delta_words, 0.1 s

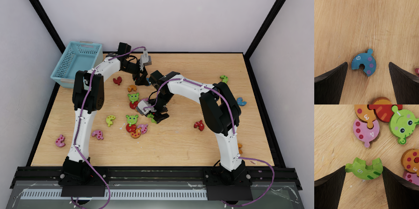R -16 794 387, -50 78 -38, -63 -3 77, 62. L -54 798 634, 83 55 10, 14 -2 -99, 72. Camera 849, 0 86 50, 100 0 0

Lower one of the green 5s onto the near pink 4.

R left 6 down 12 near 1 tipnear 3 cw 1 tipleft 1 close 13 L left 2 up 13 away 6 tipaway 2 cw 3 tipright 3 open 1
